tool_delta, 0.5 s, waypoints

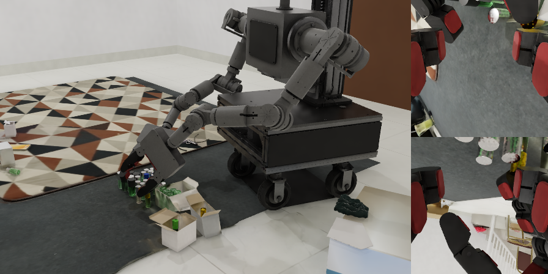R -291 841 1765, -36 52 -78, 93 15 -33, 106. L -295 823 1732, -57 71 42, 54 70 -46, 106. Camera 947, 0 34 94, 100 0 0

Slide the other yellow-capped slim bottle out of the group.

R497499501500500499500 L502498498500501498499
